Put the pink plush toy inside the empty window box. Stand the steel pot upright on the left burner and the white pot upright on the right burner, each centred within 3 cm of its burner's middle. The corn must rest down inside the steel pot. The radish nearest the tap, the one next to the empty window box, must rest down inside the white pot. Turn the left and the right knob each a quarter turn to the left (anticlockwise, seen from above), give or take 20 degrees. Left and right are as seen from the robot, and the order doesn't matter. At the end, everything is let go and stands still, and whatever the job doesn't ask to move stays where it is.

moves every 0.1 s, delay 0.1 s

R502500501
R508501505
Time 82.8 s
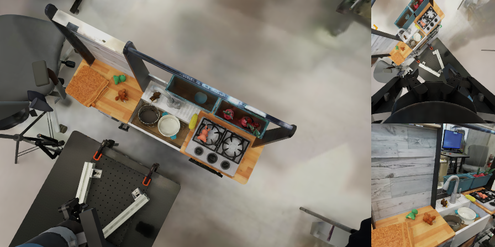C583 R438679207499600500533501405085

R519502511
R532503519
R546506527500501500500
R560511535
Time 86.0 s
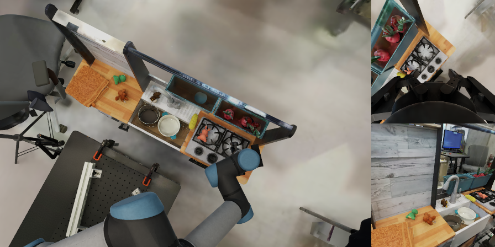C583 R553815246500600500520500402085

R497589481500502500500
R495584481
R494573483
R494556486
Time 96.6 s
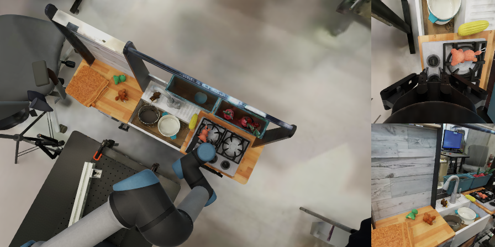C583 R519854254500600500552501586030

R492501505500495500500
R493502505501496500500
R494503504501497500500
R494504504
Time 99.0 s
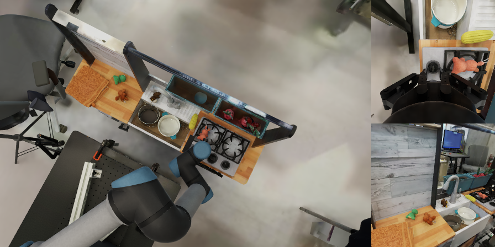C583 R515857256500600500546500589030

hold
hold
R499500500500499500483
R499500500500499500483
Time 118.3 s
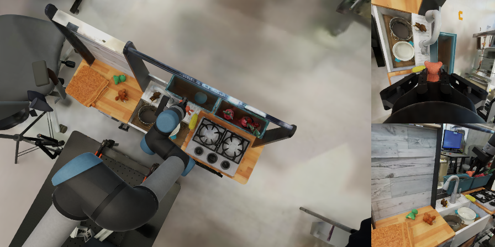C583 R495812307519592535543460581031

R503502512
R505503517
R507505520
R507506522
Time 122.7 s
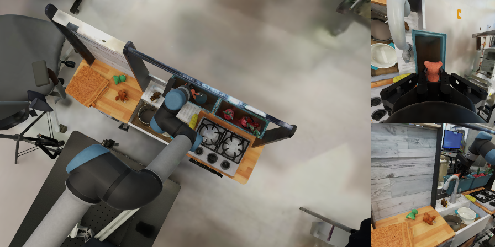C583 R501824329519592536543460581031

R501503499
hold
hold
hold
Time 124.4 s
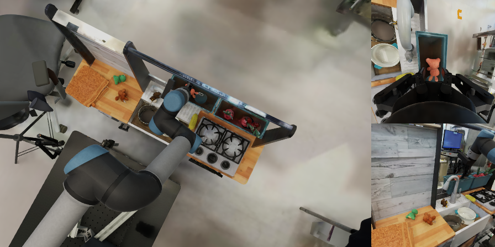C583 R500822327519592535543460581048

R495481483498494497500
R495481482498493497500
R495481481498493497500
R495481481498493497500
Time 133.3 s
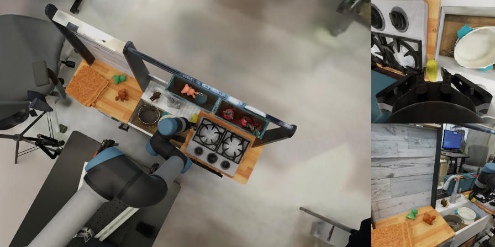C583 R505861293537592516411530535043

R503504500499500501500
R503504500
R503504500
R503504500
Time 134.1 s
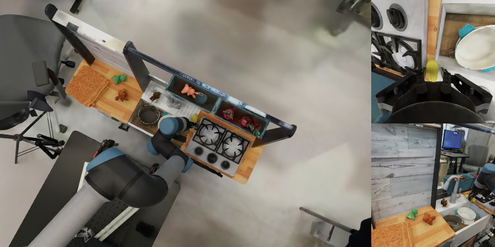C583 R506862293536592515411530535043

R502502500
R501502500
hold
hold
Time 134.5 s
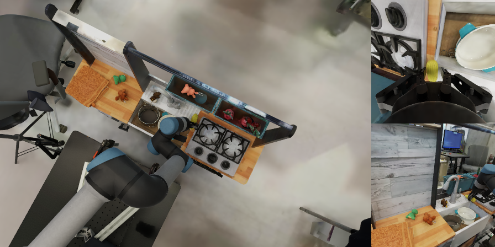C583 R506863294536592515411530535043

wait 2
R501500499500501501460
R501500499500501501460
R501500499500501501460
hold
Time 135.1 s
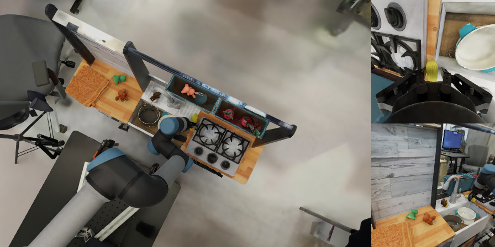C583 R506863293536592515411529535038

R501499501500500500467
R501498501500500500469
R501498501500500500470
R501498501500500500470
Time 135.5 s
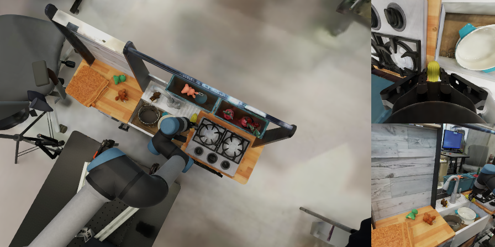C583 R506864293536592514411529535030

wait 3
R501498501
R498495496
R496491492499500501490
R494488488
R492486485499501502490
R492485483
R491484483499501502490
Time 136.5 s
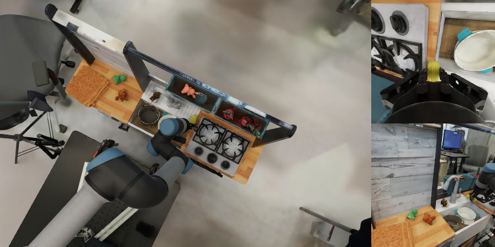C583 R505861291535593513411528535030

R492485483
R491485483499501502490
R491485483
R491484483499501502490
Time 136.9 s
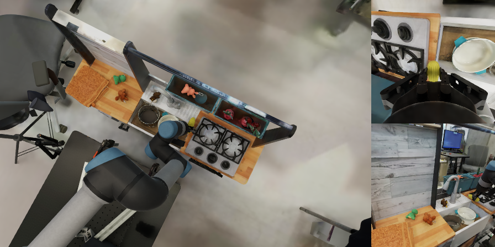C583 R503858287533594512411527536030

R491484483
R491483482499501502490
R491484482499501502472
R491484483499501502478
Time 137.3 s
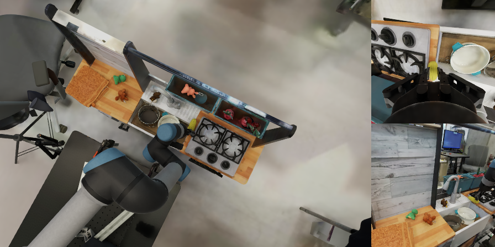C583 R500855283532594511410526536019

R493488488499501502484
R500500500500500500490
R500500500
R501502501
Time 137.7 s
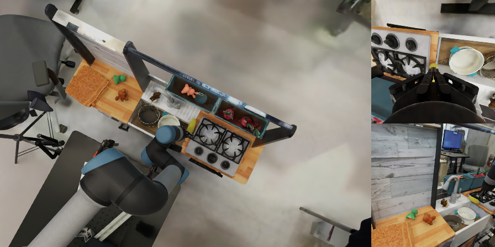C583 R499852280530595510410525536001

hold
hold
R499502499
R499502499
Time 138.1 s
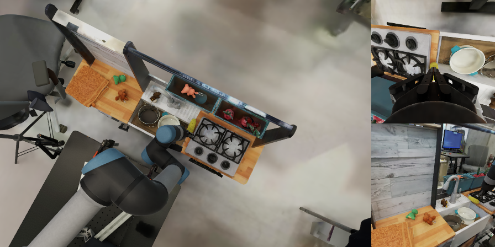C583 R499852280531595511410525536001

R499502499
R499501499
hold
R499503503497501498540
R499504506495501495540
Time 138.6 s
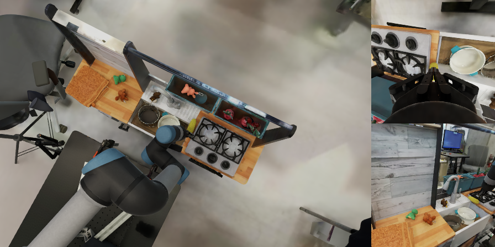C583 R499852280531594511410525536001

R500506508493501493540
R500506510492501492540
R500506510492501492530
R500506510493501493516
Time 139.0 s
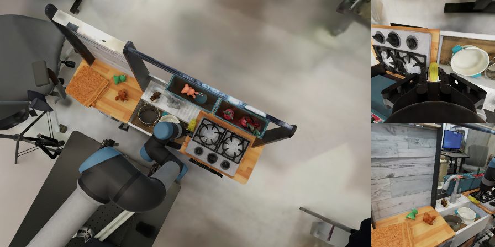C583 R499853282536593506412532536033

R500505509493501493500
R500505508494501494500
R500504508494501494500
R499504507495501495500
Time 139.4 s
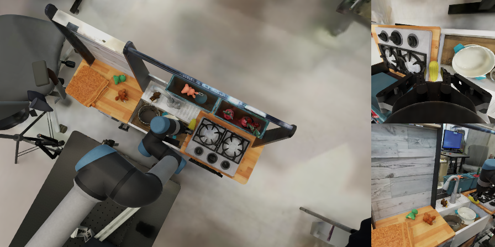C583 R500855284541591500414539534042

R499503506496501495500
R499503506496501496500
R499503505496501496500
R499503505497501497500
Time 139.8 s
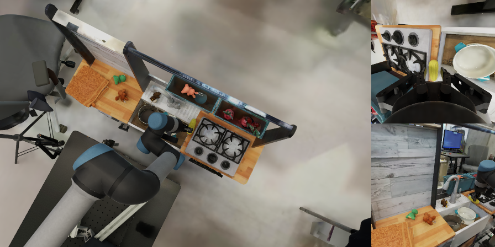C583 R500855285545589496416544533042

R500503504497501497500
R500502504497501497500
R500502504497500497500
R499502504497500497500
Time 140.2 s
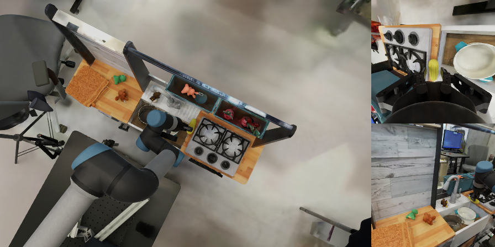C583 R500856286547588494418547533042

R499502504497500497500
R499503504497500497500
R499503504497501497500
R499503504497501497500
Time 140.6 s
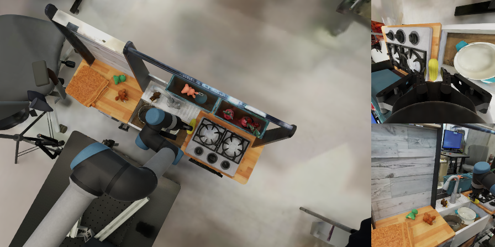C583 R500856287550586491419550532042

R499502504497501497500
R499502504498500498500
R499501503
R499501503
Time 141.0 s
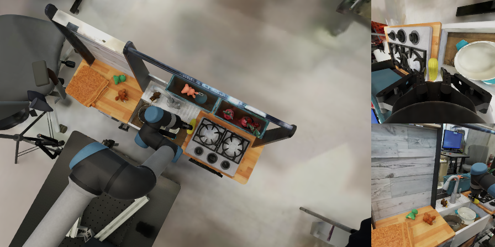C583 R500857288552585489420552531042

R499501502
hold
hold
hold
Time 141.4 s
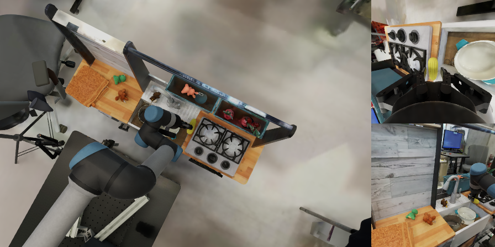C583 R500857288552585489421553531042

R501503500
R503506499
R505508499
R506509499
R507509498
R507509498
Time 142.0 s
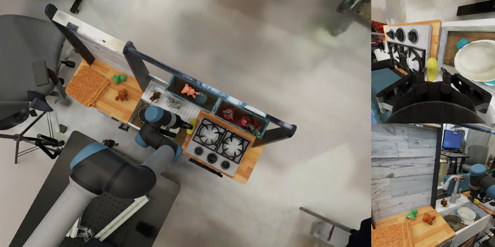C583 R501859288552585489421553530042

R506508498
R506508498
R505507498
R505506498
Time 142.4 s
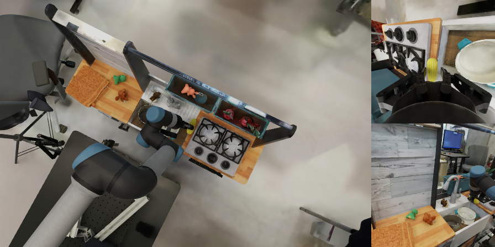C583 R502861288552585489421553530042

R505506498
R505505498
R504505498
R504504499
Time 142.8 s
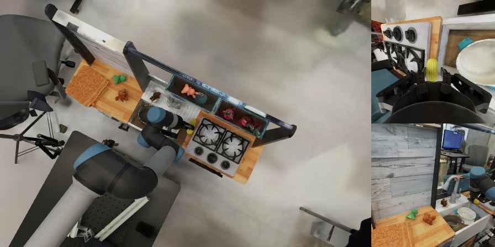C583 R503862288552585489421553530042

R504504499
R504504499
R504504499
R504504498
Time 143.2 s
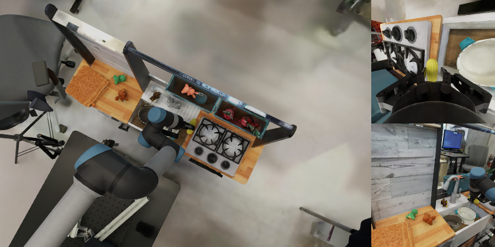C583 R503863288552585489421553530042

R504504498
R503503498
R503503499
R503503499
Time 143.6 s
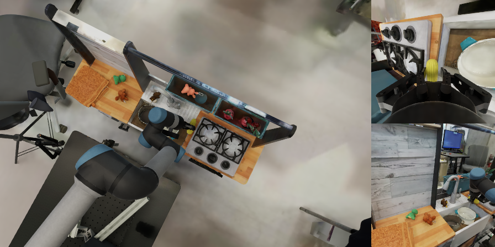C583 R504864287552585489421553530042

R503503499
R503502499
R503502499
R502501499
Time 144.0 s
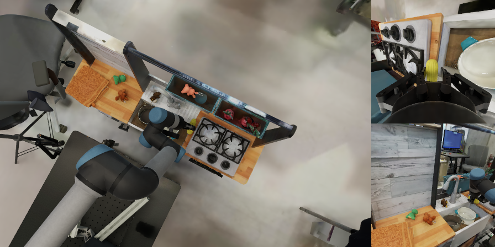C583 R504865287552585489421553530042

R502501499
R502500499
hold
hold
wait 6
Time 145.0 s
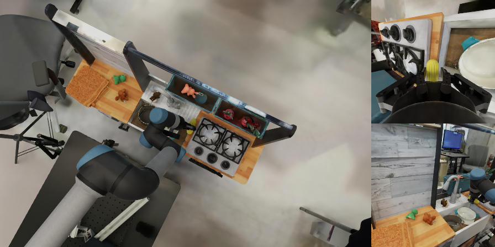C583 R505865287552585489421553530042

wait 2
R499500500500500499460
R499500500500500499460
R499500500500500499460
hold
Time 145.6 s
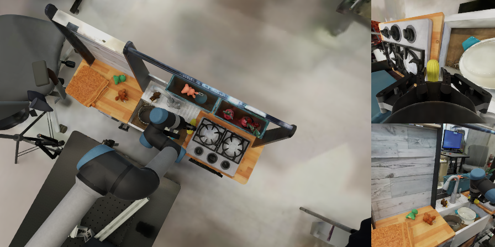C583 R505865287552585489421553531037

R498499499500500500468
R498498499500500500470
R499498500500500500470
R499498500500500500470
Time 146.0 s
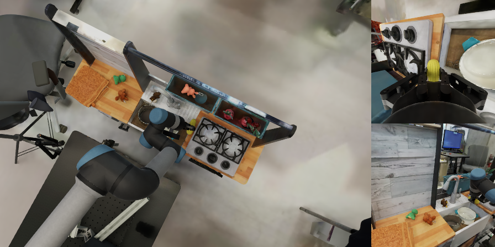C583 R505865287552584489421553530030

R499498501
R499498501
R500498501
R500498501
R497493500500501502490
R493488499501501504490
R490484498501502506490
R488480497501502507490
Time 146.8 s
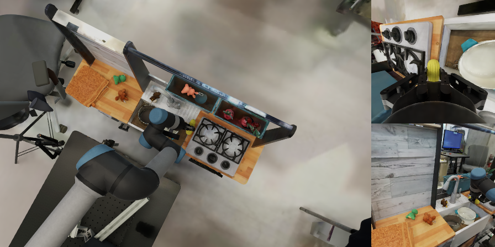C583 R504864286551585489420552531030

R488479497501502507490
R487478497501502507490
R487477497501502507490
R487477497501503507490
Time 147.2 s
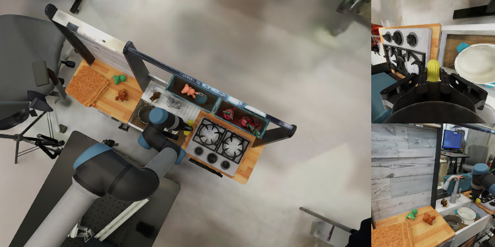C583 R501859285546588488418547532030

R490481497501502506490
R493486498501502504490
R496491499
R499494500
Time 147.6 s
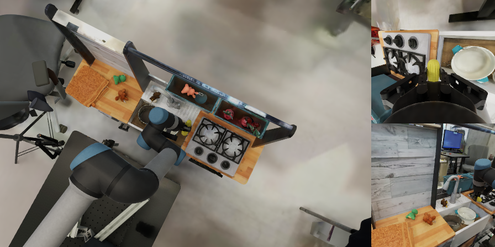C583 R498855284541590488416542534030

R500496501
R500497501
R500497501
hold
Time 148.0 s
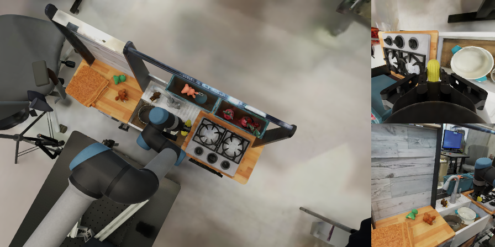C583 R498854284540591488416542535030

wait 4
R486504509501500503490
R448513528504501511490
R397522550506504520490
R404520546505504519490
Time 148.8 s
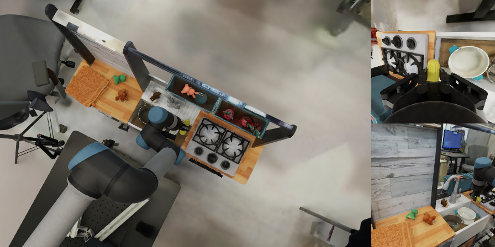C583 R494855286537592489415538536030

R369522553504506525490
R398516538502505519490
R382515537501507522490
R394512529500506519490
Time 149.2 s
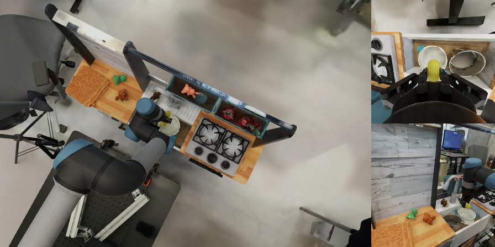C583 R467860298519598492411521540030

R419509521500505514490
R446506513499503510490
R469504507499502505490
R484504503
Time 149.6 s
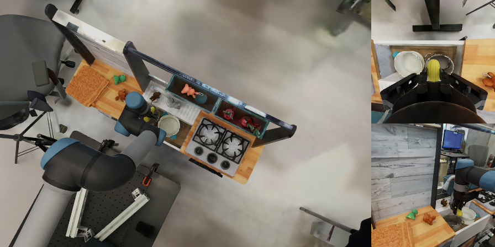C583 R447861304506599491411510544030

R492503501
R495503500
R497503500
R498503500
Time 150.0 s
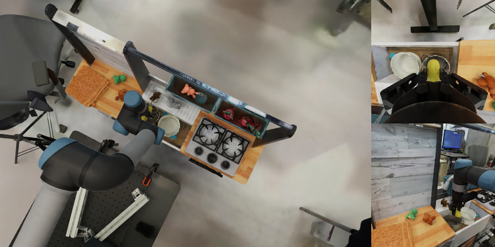C583 R444862305505599491411509545030

R498503500
R498503500
R498503500
R498504499
R499503499
R499502499
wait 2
